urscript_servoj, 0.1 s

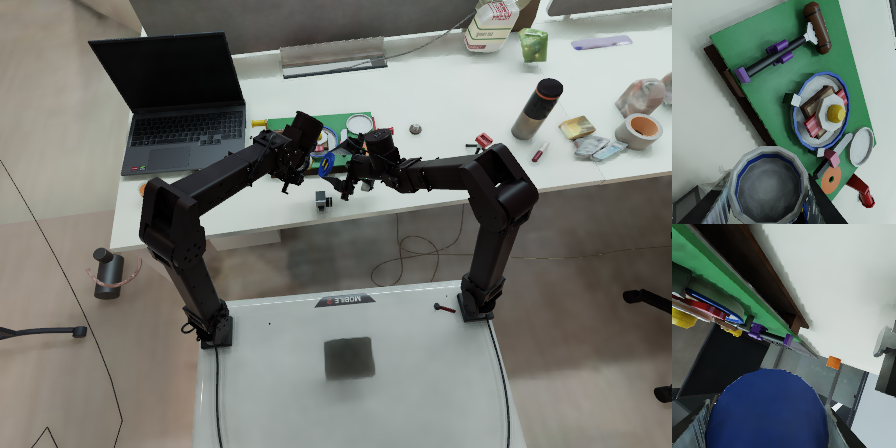R joints 30 103 54 18 -21 144, 381 5 104, 48 73 -48, -87 37 -32, 70. L joints -40 101 79 -37 -23 -94, 385 80 132, 59 -2 -81, 72 -45 53, 46. Camera -198 31 886, 46 -3 -89, -10 -100 -2
servoj([0.5300, 1.7971, 0.9505, 0.3174, -0.3699, 2.5130]) # right
rq_move(54) # right
servoj([-0.6900, 1.7713, 1.3872, -0.6466, -0.3947, -1.6419]) # left
rq_move(123) # left

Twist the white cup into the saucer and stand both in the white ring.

rq_move(173) # right
servoj([-0.6974, 1.7661, 1.3795, -0.5876, -0.3725, -1.6116]) # left
rq_move(253) # left
